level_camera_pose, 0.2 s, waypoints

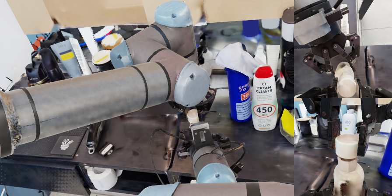R -28 770 662, -9 50 86, 99 0 10, 47. L -32 683 668, 0 100 0, -95 1 32, 35. Camera 844, -15 66 74, 97 23 0
R493693416491550586599500510047 L492671417500600500405501532035

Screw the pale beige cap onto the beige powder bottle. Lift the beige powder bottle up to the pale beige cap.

R493693416491550586599500510008 L492674417500600499405500533000
